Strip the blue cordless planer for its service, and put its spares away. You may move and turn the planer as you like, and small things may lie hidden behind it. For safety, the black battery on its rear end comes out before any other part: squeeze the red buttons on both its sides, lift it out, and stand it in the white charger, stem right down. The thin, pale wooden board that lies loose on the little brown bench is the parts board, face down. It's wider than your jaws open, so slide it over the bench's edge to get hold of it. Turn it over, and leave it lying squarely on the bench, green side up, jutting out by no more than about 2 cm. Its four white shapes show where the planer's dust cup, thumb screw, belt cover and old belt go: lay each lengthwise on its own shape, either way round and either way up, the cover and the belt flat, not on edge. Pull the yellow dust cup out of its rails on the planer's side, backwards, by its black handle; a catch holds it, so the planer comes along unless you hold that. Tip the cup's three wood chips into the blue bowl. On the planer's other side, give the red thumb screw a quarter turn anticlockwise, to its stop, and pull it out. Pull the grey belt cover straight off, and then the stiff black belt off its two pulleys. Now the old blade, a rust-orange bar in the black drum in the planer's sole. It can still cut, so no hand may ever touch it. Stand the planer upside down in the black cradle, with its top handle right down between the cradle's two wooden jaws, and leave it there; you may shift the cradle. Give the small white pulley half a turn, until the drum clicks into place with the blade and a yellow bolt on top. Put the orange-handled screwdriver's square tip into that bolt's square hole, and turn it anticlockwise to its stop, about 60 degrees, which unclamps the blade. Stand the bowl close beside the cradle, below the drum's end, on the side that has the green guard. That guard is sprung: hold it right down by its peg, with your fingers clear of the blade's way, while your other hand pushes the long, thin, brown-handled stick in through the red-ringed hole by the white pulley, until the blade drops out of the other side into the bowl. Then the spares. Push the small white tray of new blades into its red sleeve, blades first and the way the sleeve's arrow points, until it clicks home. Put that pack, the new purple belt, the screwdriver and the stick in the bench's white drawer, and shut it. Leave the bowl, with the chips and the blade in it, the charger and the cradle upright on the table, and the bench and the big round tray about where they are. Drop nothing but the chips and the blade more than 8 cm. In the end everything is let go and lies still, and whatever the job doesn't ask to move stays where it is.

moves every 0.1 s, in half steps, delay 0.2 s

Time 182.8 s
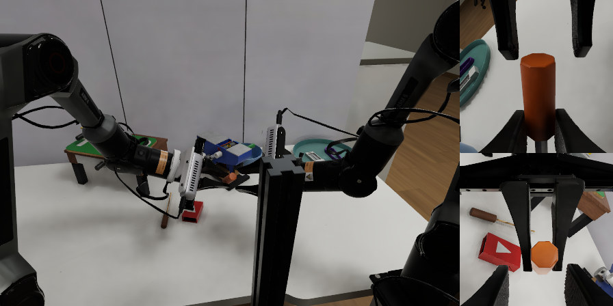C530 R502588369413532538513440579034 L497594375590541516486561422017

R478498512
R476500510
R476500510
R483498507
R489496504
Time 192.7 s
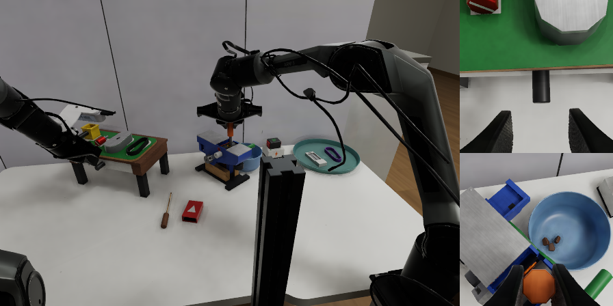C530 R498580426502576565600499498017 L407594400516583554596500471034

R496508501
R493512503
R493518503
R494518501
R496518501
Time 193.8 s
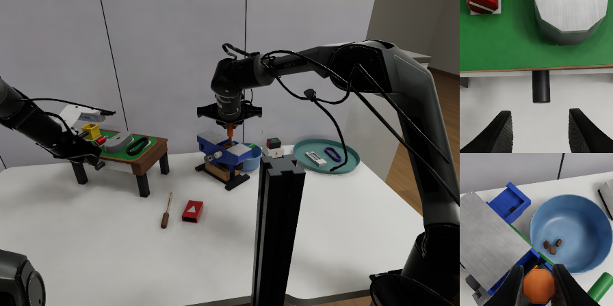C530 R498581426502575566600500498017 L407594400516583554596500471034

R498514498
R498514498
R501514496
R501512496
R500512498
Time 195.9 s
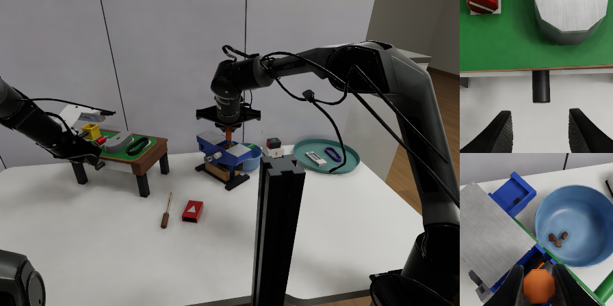C530 R497583426500577563600502498017 L407594400516583554596500471034

R503466505
R503468505
R504474503
R502480500
R500486500
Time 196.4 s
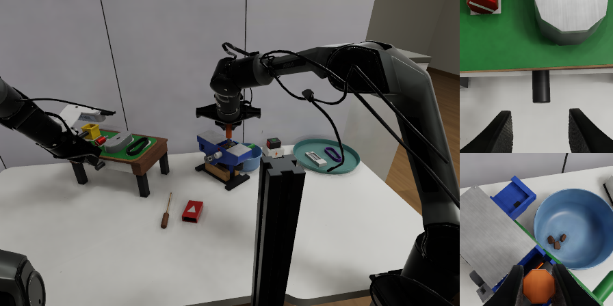C530 R497582426501577564600501498017 L407594400516583554596500471034

R499490504
R497492504
R497494504
R497494504
R497498504
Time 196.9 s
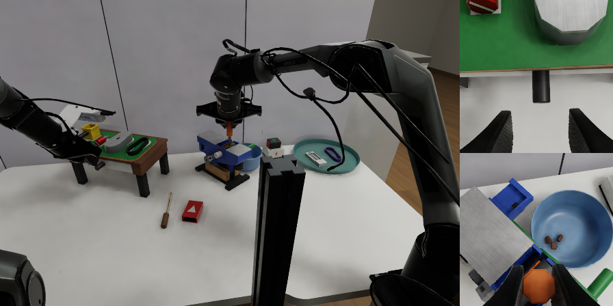C530 R497580426501577564600500498017 L407594400516583554596500471034

hold
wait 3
R498504500496500501490
R498506502494500501490
R498510500
R500514498
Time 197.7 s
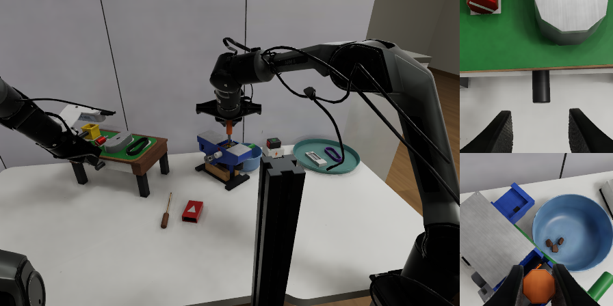C530 R497579426500576565600501498017 L407594400516583554596500471034

R502518498
R504520499
R504520499
R504522499
R504528499
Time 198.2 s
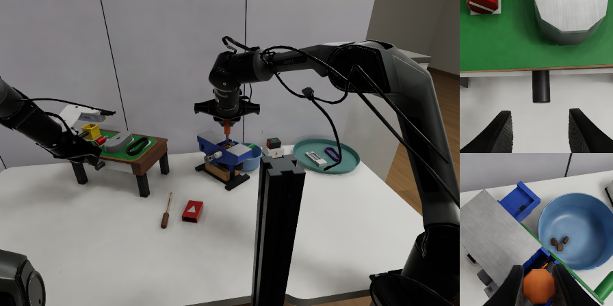C530 R496579426499577564600502499017 L407594400516583554596500471034

R504532499
R504530499
R504524499
R504522499
R504522499
R504520499
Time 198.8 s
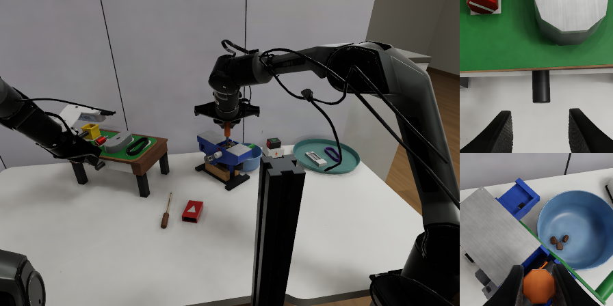C530 R496581426500577564600501499017 L407594400516583554596500471034

R502518498
R502518498
R503516496
R505516497
R505516497
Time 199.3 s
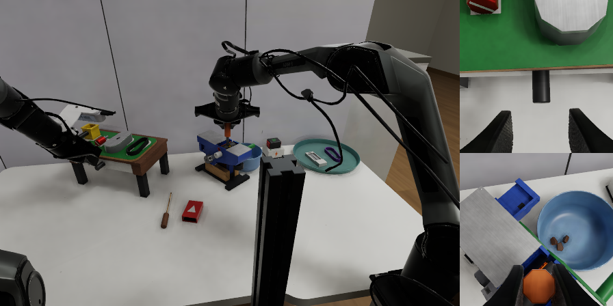C530 R496581426500577564600501499017 L407594400516583554596500471034

R503514496
R503514496
R503514496
R503512496
R503512496
R503512496
R503512496
R503510496
R503510496
R503512496
R503512496
R503512496
R503512496
R503502496
R503494496
R505488497
R502480498
R502480498
R500480498
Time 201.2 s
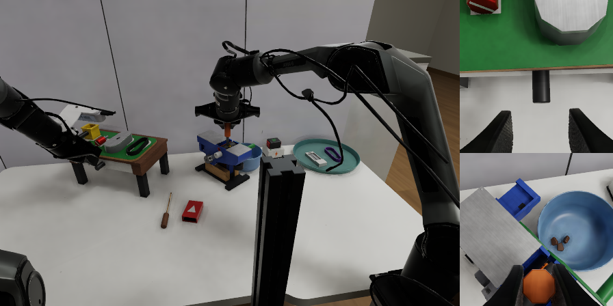C530 R496581426499577564600502499017 L407594400516583554596500471034

R500480498
R500482498
R500480500
R500480500
R500482500
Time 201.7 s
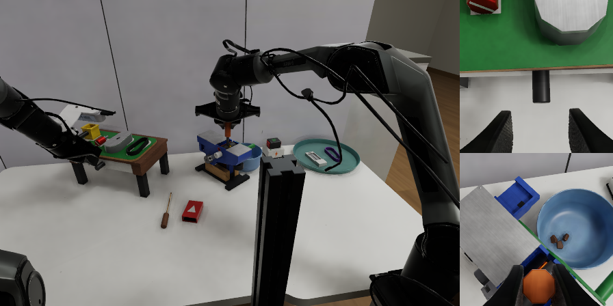C530 R496581426499578563600502499017 L407594400516583554596500471034

R500482502
R497484504
R497484506
R495484505
R495486503
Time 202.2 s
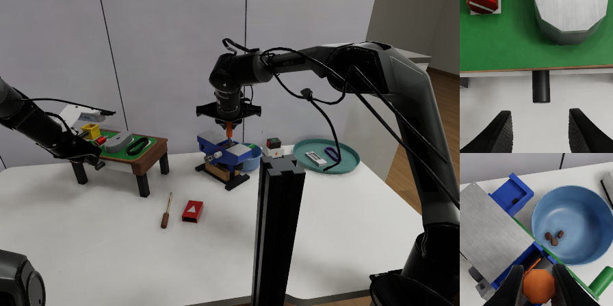C530 R497581426501579562600500498017 L407594400516583554596500471034

R498490502
R498492502
R500492502
R500494500
R500494500
hold
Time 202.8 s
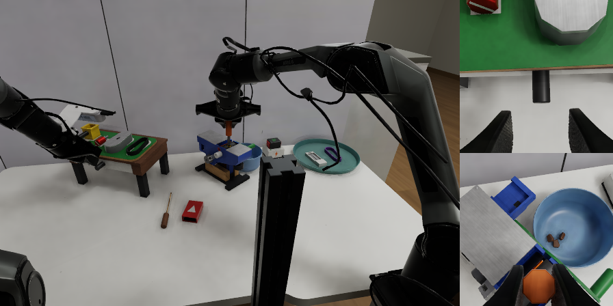C530 R497580426501578562600501498017 L407594400516583554596500471034

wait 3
R498504498
R497506495
R497508495
R497510495
R499512496
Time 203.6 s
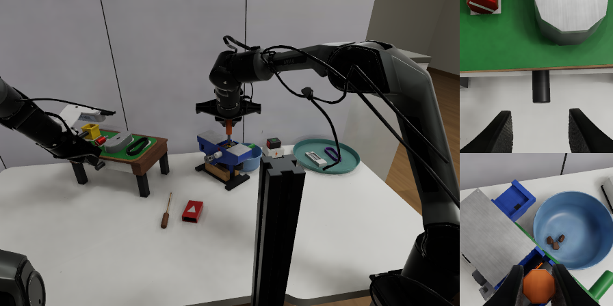C530 R497579426501578563600501498017 L407594400516583554596500471035

R499516496
R499518496
R499518496
R497522495
R494526497
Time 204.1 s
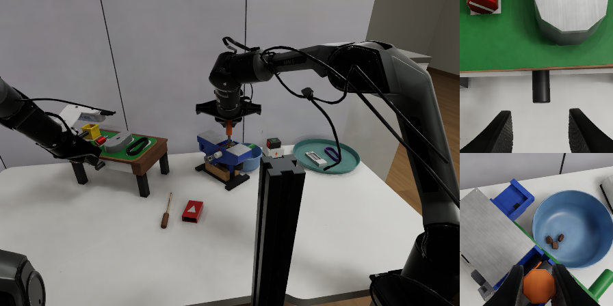C530 R497580426501578563600500497017 L407594400516583554596500471035

R494524497
R494520497
R494518497
R494518497
R495518495
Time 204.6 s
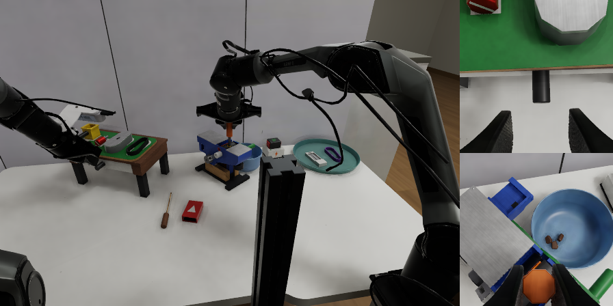C530 R497581426501577563600501497017 L407594400516583554596500471035

R497516495
R499514496
R498512498
R499510496
R501508496
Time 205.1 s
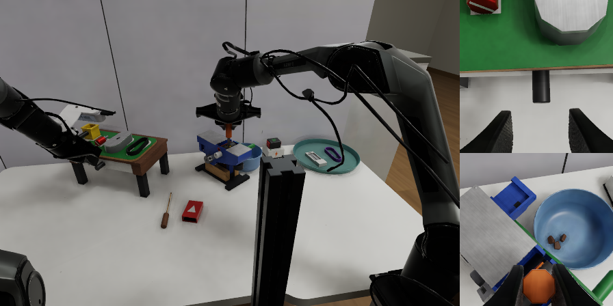C530 R497582426500577564600501498017 L407594400516583554596500471035

R500504498
hold
hold
hold
R500498498500486500490
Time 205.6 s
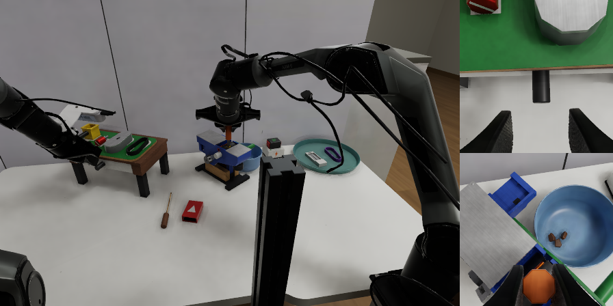C530 R497583426500578563600501498017 L407594400516583554596500471035

R498498500502470500490
R500498500502458500490
R500498502502454500490
R500500500502452500490
R502498500502452498490
R502498500502452498490
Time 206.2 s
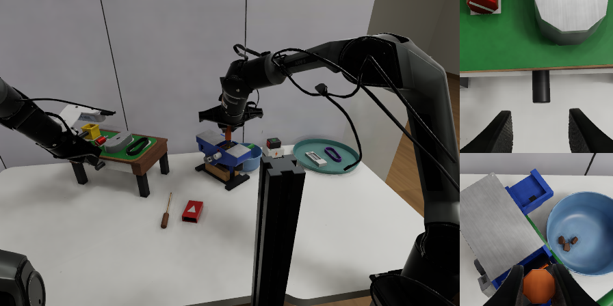C530 R496583425486577562598501520017 L407594400516583554596500471035

R504498501502452498490
R504498501502452498490
R504498501502452498490
R504500501502452498490
R504500499502452498490
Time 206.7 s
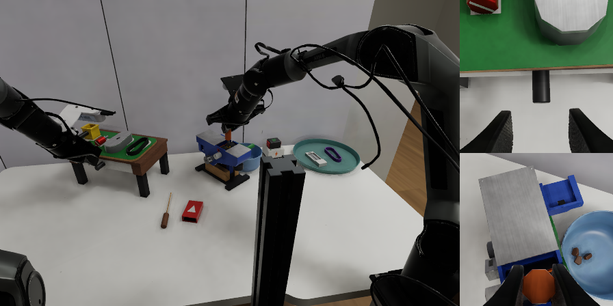C530 R495583425466577554586501552017 L407594400516583554596500471035

R507500497500452498490
R507500497500452498490
R505500497500452498490
R502498498500452498490
R504498499500450498490
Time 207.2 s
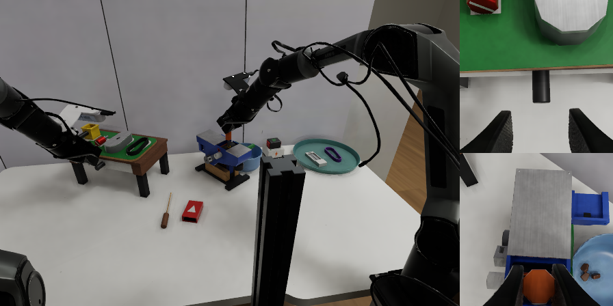C530 R495583425450577541564501577017 L407594400516583554596500471035

R505498497500450498490
R505498495500450498490
R505498495500450498490
R505498497500464498490
R507498497500480500490
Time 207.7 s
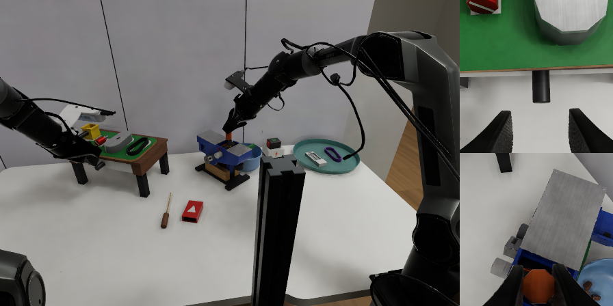C530 R495583425440577523536500593017 L407594400516583554596500471035

R507498497500492500490
R507498497
R507498497
R506498499
R506498499
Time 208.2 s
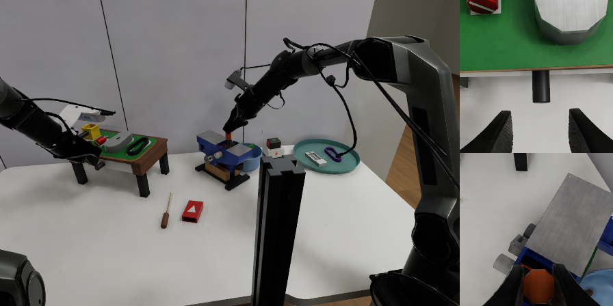C530 R495583425437576517526501596017 L407594400516583554596500471035

R506498499
R504498499
hold
hold
hold
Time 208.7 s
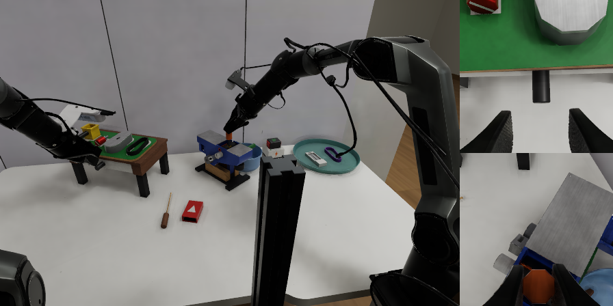C530 R496583424437576515525501597017 L407594400516583554596500471035

R502498500500506498490 L506520513
R502496500500514498490 L510538524
R500496502500518500490 L511548532
R501494504502520500490 L512544535
R497496506502520500490 L511534532
R497486506502518502490 L506518521
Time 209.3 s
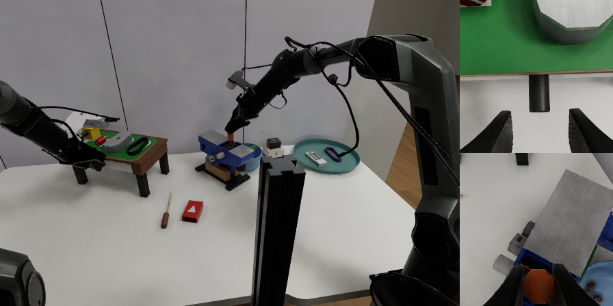C530 R497583424439577517529502596017 L408600402517584552596498471035

R497478506502516502490 L504506515
R497472506502514502490 L503500509
R495472507503512505490 L503498507
R493468507505510505490 L503498507
R492468509505510505490 L503498505
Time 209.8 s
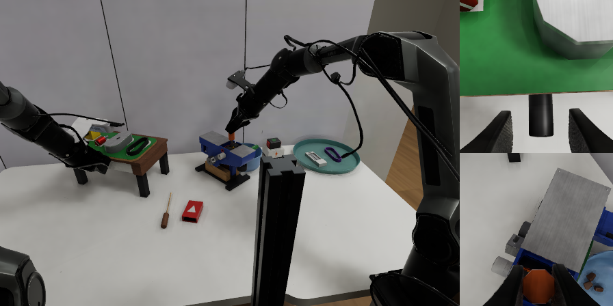C530 R497582423442579520535503593017 L409604405517583553596499471035

R492468509503510505490 L503500505
R490466508503510505490
R488468508505508505490
R486470510507506505490
R486476510507506507490
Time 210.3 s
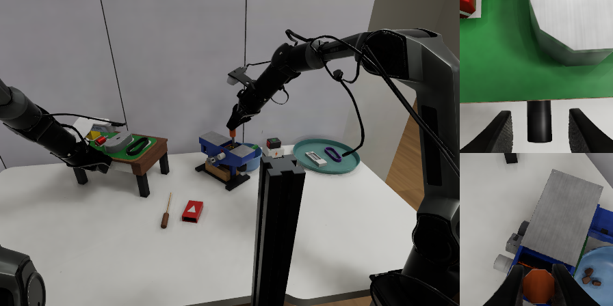C530 R498580423443579521538503592017 L409604406517583553596499471035

R488478510507506507490
R488478510505506507490
R488478510505506507490
R488482510505506505490
R490484510505504505490
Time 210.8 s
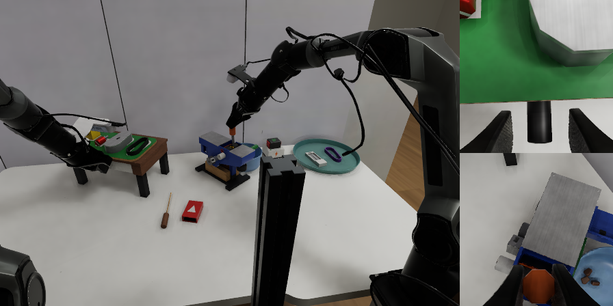C530 R498579423443579522538502592017 L409604406516583553596499471035

R494490509503504505490
R499494506
hold
hold
hold
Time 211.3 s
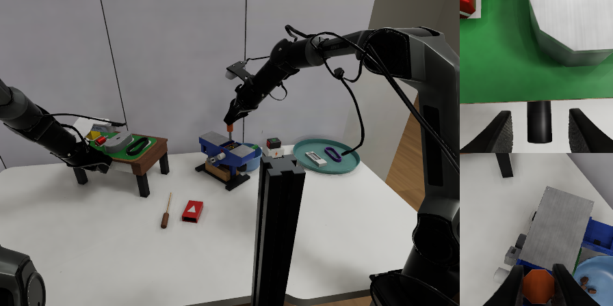C530 R496576424441577525541501591017 L409604406516583553596499471035

hold
L500500500498500500465
L500498500498500500465
L500500500500502500479
L500500498500500500487
L500500498500502500486
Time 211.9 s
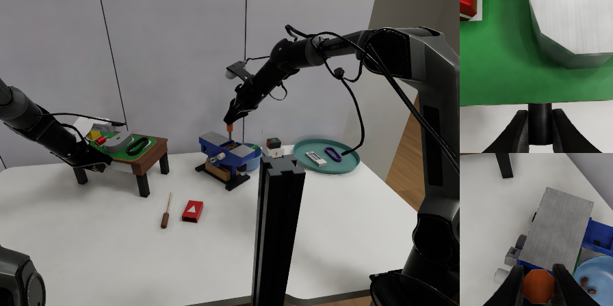C530 R496576424441577525541502591017 L409604406516583553596500471014

L500500498500500500486
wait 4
L493502472
L485502449
L480502430
L479502423
L477502421
L477502421
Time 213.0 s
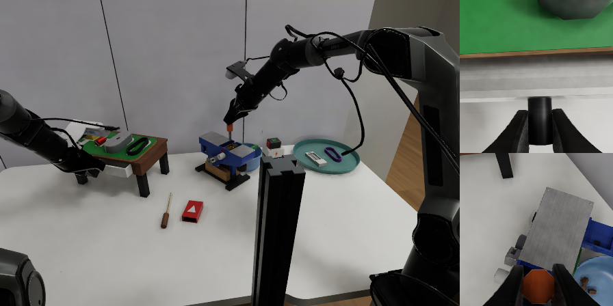C530 R496576424441577525541502591017 L407604399516583553596500471014

L478502425498500500490
L481502436
L485502445
L490500462
L491500468
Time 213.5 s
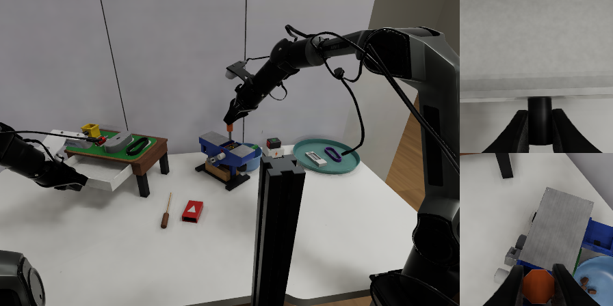C530 R496576424441577525541502591017 L403604386516583553596500471014

L493502470
L493502470
L493502472
L494500475
L494500475
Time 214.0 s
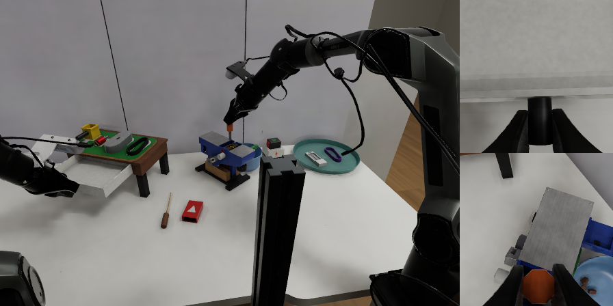C530 R496576424441577525541502591017 L401604380516583553596500471014

L494500477
L496502479
L496502485
L498500489
L499500492
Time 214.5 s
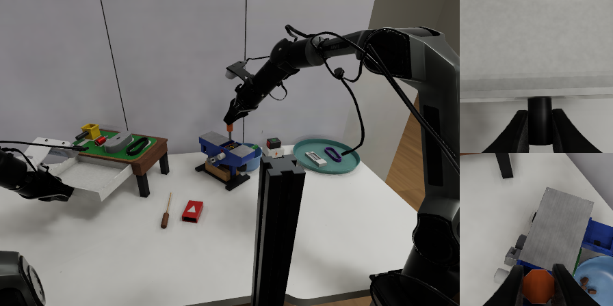C530 R496576424441577525541502591017 L400604376516583553596500471014

L499500492
L499502492
L499502494
L499500494
hold
hold
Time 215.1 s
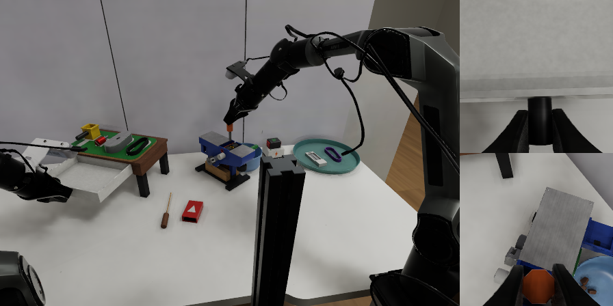C530 R496576424441577525541502591017 L400604375516583553596500471014

hold
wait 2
R480494476491498507490 L500500500500500500520
R462486453481496515490 L502500500500500500520
R462486451479496515490 L502500500500500500516
R454490437475494518490 L497476491
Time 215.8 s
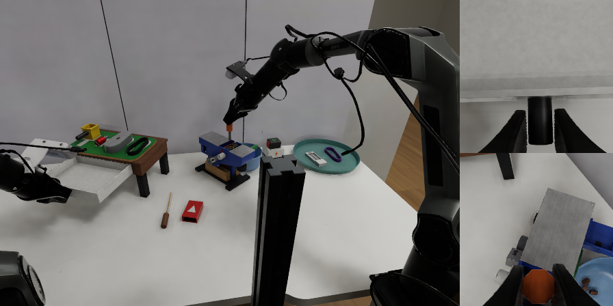C530 R495576423440576524541504591017 L400604375516583553596500471024

R449496430468494519490 L495452483
R459500442475494514490 L495456485
R456506438473494516490 L498458487
R451514433469492517490 L497456491
R461516444473492514490 L499464496
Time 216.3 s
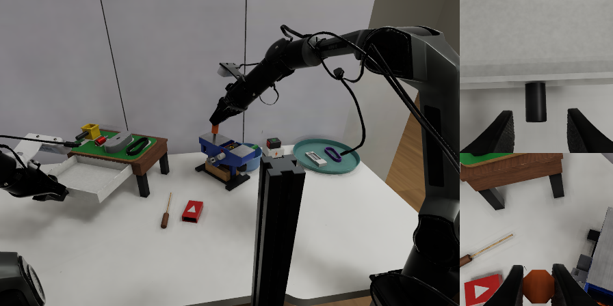C530 R486573414430571511538523590017 L400599372516584552595500470033

R461516443476492512490 L524466500506498503500
R461522443476492512490 L552466503510498504500
R460524440474492512490 L567466501509498506500
R458524438471490513490 L577470503511498504500
R456524436471490515490 L579472503513496504500
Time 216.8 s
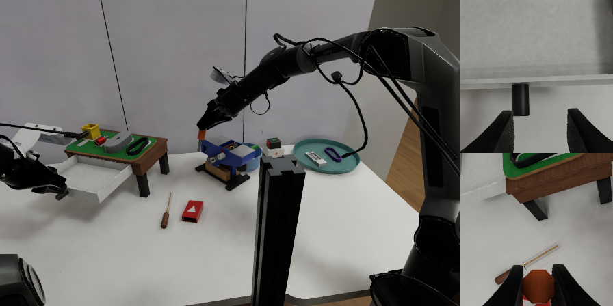C530 R479573406423564502534539586017 L403592370515583554596501470033

R458522438473490514490 L574474505515496507500
R458522438473490514490 L574472505518496503500
R458522436471490515490 L576472507520496503500
R460522438471490515490 L574474505520498501500
R458520436471490515490 L576474505522498500500
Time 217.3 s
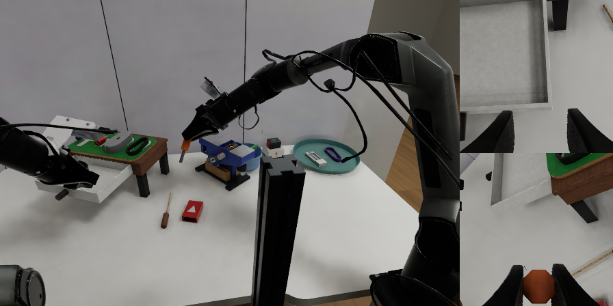C530 R470575395416554488526558577017 L422587369514578561595507469033

R457520434471490515490 L578474505522500500500
R459518434473490514490 L576474505525500498500
R472516450482492509490 L574474507527502497500
R487512469489494504490 L570474508529504495500
R497510481495494503490 L563476509528504493500
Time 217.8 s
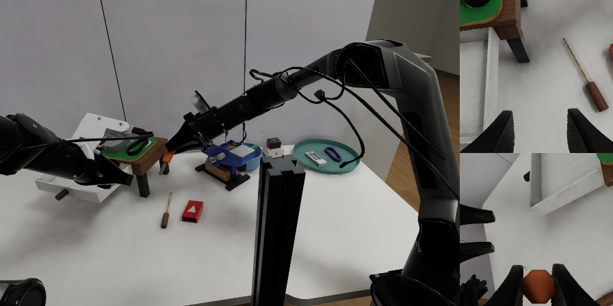C530 R463577386412542478518572567017 L437583368515571569594511468033

R498510486496494501490 L545478510521502494500
R500510486498494500490 L537480510520502491500
R500510486496494499490 L533482510517504493500
R500508488 L533486508517506495500
R500506490 L529488509515506495500
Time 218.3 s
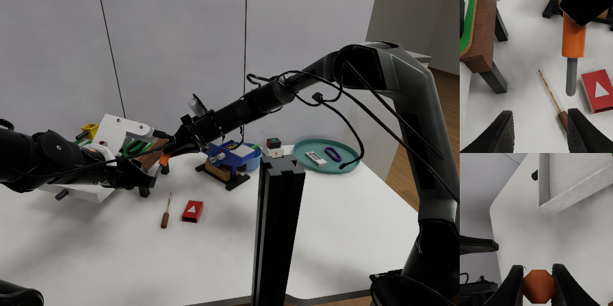C530 R461578384411540476516575564017 L449581368520560577593512466033

R501504494 L525492508511504496500
R501502496 L523492508509502495500
L523492508509502495500
L521492508509502495500
L519492507509502495500
